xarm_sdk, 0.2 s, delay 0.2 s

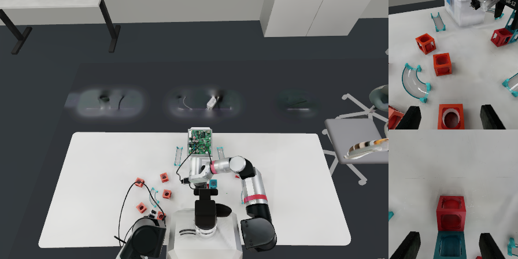R 311 -10 96, -1 -17 -98, 100 -3 0, 67. L 127 248 117, 79 -31 -53, -37 -93 0, 66. Camera -89 17 1425, 51 2 -86, 0 -100 -2
right.set_servo_cartesian([311.4, -9.9, 96.3, -179.9, 9.9, 88.3])
right.set_gripper_position(659)
left.set_servo_cartesian([126.6, 248.2, 116.8, -179.7, -58.0, -21.8])
left.set_gripper_position(659)

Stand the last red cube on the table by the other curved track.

right.set_servo_cartesian([310.8, -12.3, 71.2, -179.9, 10.0, 88.5])
right.set_gripper_position(663)
left.set_servo_cartesian([126.8, 248.2, 116.6, -179.9, -58.1, -21.8])
left.set_gripper_position(661)
